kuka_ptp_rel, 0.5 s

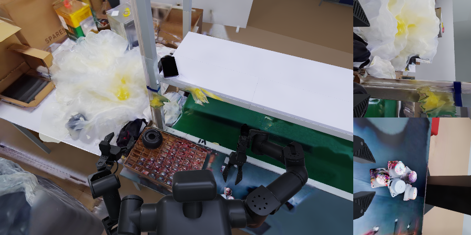R joints -83 -62 117 -86 -26 -53 90, 238 -262 53, -64 22 -74, 33 94 0, 52. L joints 3 14 34 -144 7 62 -43, 485 337 250, 93 -26 -26, -28 -96 -3, 108. Camera -156 47 1299, 57 -1 -82, -5 -100 -2

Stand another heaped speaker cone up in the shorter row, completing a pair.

R: PTP_REL {A1 0.54, A2 1.39, A3 0.22, A4 -1.33, A5 1.51, A6 -0.09, A7 -0.15}
R: GRIP(52.2)
